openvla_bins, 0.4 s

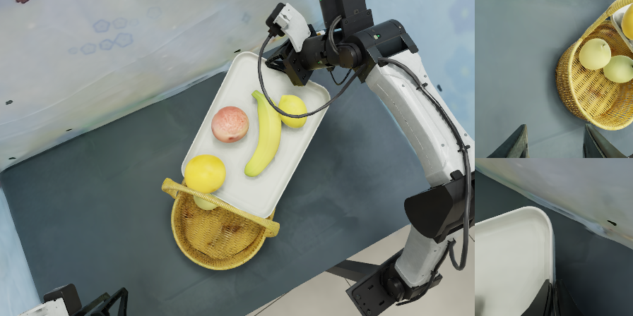R 71 -196 677, -68 -6 73, 47 -80 37, 4. L -218 245 576, 16 -48 86, 86 -36 -36, 40. Camera 841, 0 -24 -97

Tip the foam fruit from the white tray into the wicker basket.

128 128 128 128 128 128 0 128 128 128 128 128 128 104
